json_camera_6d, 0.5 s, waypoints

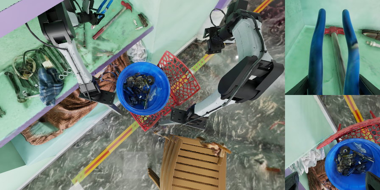R 351 -275 677, -5 -6 100, 17 98 7, 82. L -276 -527 798, 66 -55 51, 72 64 -25, 58. Camera 1136, 2 -26 -97
{"right": {"position": [0.351, -0.275, 0.677], "rotation": [0.984, -0.172, 0.036, 0.170, 0.983, 0.066], "gripper": 0.082}, "left": {"position": [-0.276, -0.527, 0.798], "rotation": [0.192, -0.532, -0.825, 0.723, 0.645, -0.247], "gripper": 0.058}}

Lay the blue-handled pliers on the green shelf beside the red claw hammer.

{"right": {"position": [0.352, -0.266, 0.688], "rotation": [0.984, -0.170, 0.048, 0.168, 0.985, 0.034], "gripper": 0.082}, "left": {"position": [-0.319, -0.528, 0.856], "rotation": [0.349, -0.732, -0.585, 0.861, 0.496, -0.107], "gripper": 0.017}}
